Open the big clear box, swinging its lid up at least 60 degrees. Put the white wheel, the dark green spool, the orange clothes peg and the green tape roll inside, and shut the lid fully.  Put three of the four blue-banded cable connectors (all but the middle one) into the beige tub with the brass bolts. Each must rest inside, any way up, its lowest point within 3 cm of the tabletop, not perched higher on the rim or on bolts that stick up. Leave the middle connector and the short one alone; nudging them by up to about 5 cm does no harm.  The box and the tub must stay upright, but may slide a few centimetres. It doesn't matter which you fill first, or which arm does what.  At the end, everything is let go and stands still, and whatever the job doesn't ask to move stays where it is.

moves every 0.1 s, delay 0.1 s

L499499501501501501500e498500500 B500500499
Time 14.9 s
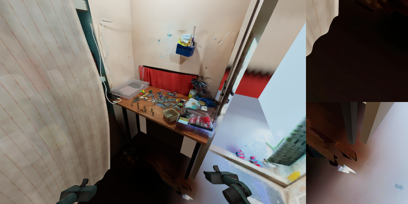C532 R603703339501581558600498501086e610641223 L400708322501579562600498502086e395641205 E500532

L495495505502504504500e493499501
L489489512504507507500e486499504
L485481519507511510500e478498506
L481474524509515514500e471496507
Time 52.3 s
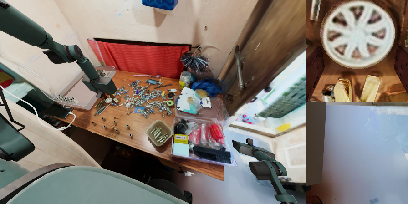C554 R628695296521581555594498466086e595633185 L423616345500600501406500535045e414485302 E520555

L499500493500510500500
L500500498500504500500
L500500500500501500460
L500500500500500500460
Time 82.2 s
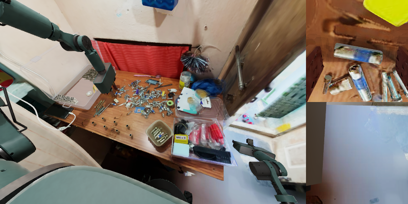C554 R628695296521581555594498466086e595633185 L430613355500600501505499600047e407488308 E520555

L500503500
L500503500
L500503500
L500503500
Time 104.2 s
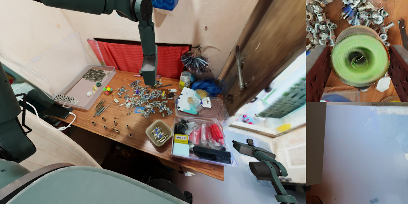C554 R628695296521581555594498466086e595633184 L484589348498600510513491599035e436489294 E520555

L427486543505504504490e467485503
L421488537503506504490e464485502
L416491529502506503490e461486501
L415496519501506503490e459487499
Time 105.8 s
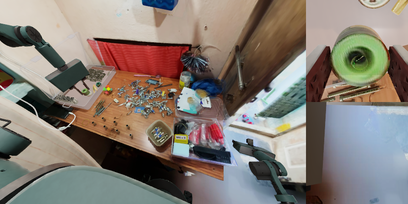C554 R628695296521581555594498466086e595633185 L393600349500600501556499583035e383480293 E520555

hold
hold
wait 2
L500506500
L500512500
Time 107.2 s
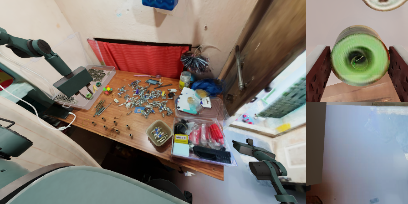C554 R628695296521581555594498466086e595633185 L393610349501600501556499583035e381484299 E520555

L500501500501500500511
L500500500500500500507
hold
hold
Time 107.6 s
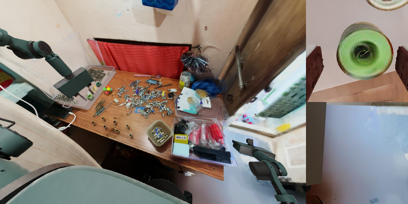C554 R628695296521581555594498466086e595633185 L393610349501600501556499583046e381484299 E520555

hold
hold
L500496500
L500490500
L500481500
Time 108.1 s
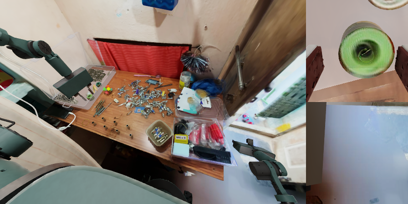C554 R628695296521581555594498466086e595633185 L393609348501600500556499583046e381483298 E520555

L500474500
L500471501
L500471501
L500484501
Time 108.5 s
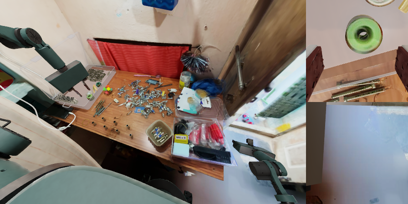C554 R628695296521581555594498466086e595633185 L393599348501600500556499583046e382480293 E520555

L500496500
hold
hold
L501485505502494504500
L503471510504489509500
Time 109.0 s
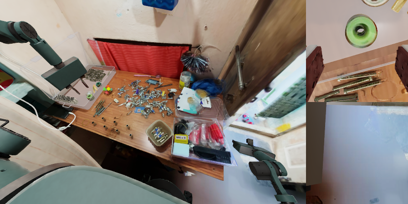C554 R628695296521581555594498466086e595633185 L393594349499600501553500585046e386477289 E520555

L503464512506488511500
L503464511505487511500
L497459512504488510500
L492455513504489509500
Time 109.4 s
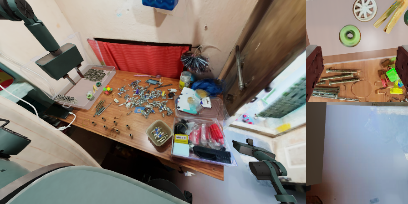C554 R628695296521581555594498466086e595633185 L394580354484599507538500592046e400473285 E520555

L483455512503492506500
L476457510502496503500
L472459509
L470459509
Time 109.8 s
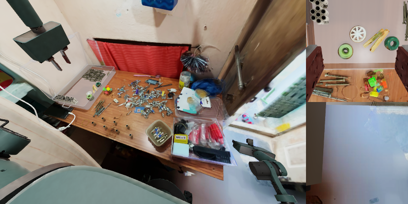C554 R628695296521581555594498466086e595633185 L385559359476597509529499596046e404472282 E520555

L468462510
L466464510
L463468511
L460472511
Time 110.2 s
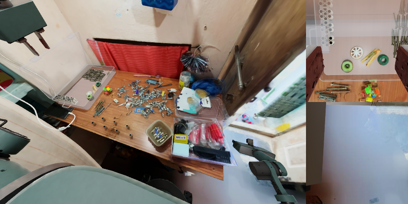C554 R628695296521581555594498466086e595633185 L370543364476597509529498596046e396473285 E520555

L459474512
L459474512
L476486507
L494498501
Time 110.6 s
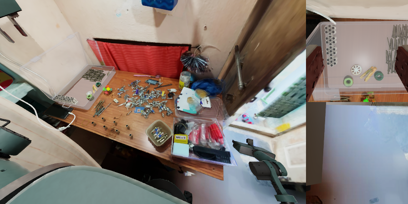C554 R628695296521581555594498466086e595633185 L354533368476597509529498596046e390477290 E520555

hold
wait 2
L502504502e502500501
L507513505500501501500e505500502
L513524509500501502500e509500503
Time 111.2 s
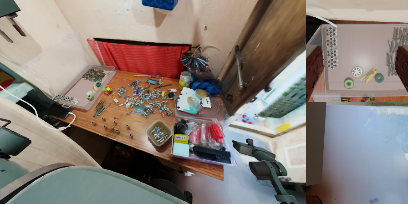C554 R628695296521581555594498466086e595633185 L355535368476597509529498596046e390477291 E520555

L520536511500502502500e513501504
L526547510e516501505
L531555507500502501500e519502506
L534561502e521502506
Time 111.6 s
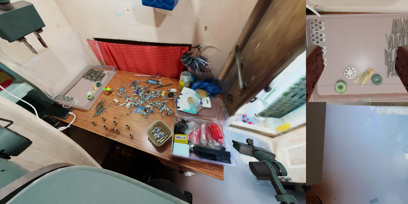C554 R628695296521581555594498466086e595633185 L365551372474596510531499595046e395477293 E520555

L536565495e522503507
L536566487e522504506
L534563481499500499500e521504506
L531557476499499499500e520504505
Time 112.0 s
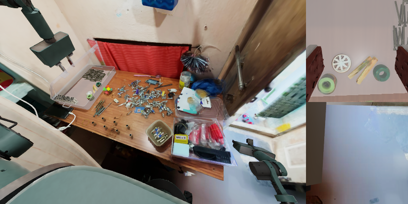C554 R628695296521581555594498466086e595633185 L380579369474596510532499595046e404479295 E520555

L526550474500498499500e518504504
L521540475500498499500e515504503
L515529479e511503503
L508517487499499500500e507502502
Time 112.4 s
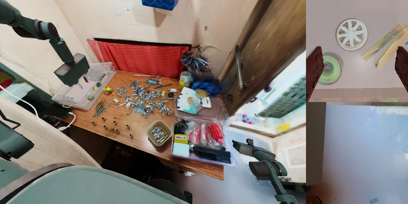C554 R628695296521581555594498466086e595633185 L390598359476597509529498596046e411480297 E520555

L503506495e503501502
hold
hold
hold
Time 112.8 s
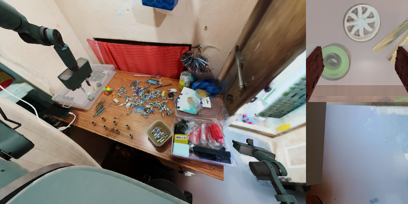C554 R628695296521581555594498466086e595633185 L392601357476597508529499596046e412481297 E520555

hold
L500501500
L500503500
L500503501
L500503500
L500503500
L501503500
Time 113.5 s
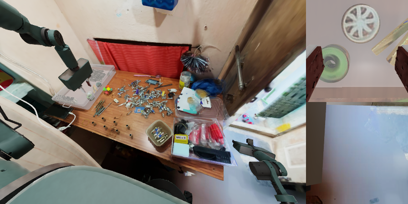C554 R628695296521581555594498466086e595633185 L392602357475597508529499596046e412481298 E520555

L501503500
L501503500
L500503500
L500503500
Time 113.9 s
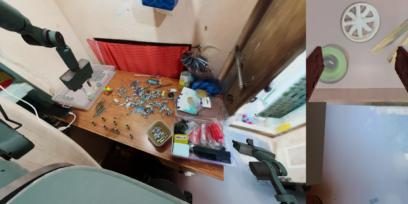C554 R628695296521581555594498466086e595633185 L392603357475597508529499596046e413481299 E520555

L500503500
L500503500
L501503500
L500500500
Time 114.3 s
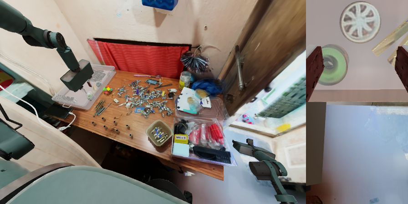C554 R628695296521581555594498466086e595633185 L392604357475596509529499596046e413481299 E520555

L500500500
L500500499
L500499499
hold
L502485500
L503469500
L509457499500500500518
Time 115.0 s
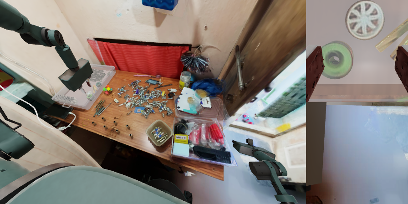C554 R628695296521581555594498466086e595633185 L393598356475597508528500596046e413479295 E520555

L514452497500500500518
L517449496501500500529
L519448495501500500523
L511470497500500500510
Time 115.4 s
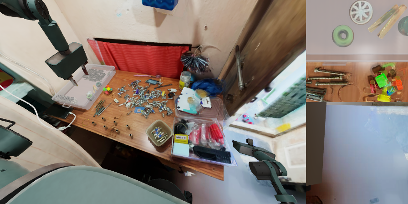C554 R628695296521581555594498466086e595633185 L399577354476597508528500596086e416475285 E520555

L503492500
hold
hold
hold
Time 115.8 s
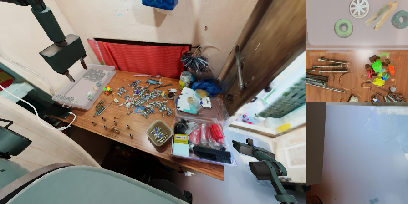C554 R628695296521581555594498466086e595633185 L401574354476597508528499596086e417474282 E520555

hold
hold
hold
hold
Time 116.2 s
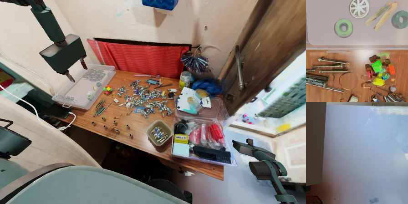C554 R628695296521581555594498466086e595633185 L401574354476597508528499596086e417474282 E520555

hold
hold
hold
hold
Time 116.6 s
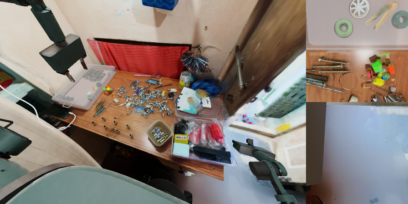C554 R628695296521581555594498466086e595633185 L401574354476597508528499596086e417474282 E520555

hold
hold
hold
hold
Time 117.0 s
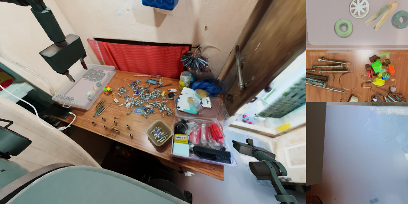C554 R628695296521581555594498466086e595633185 L401574354476597508528499596086e417474282 E520555

done
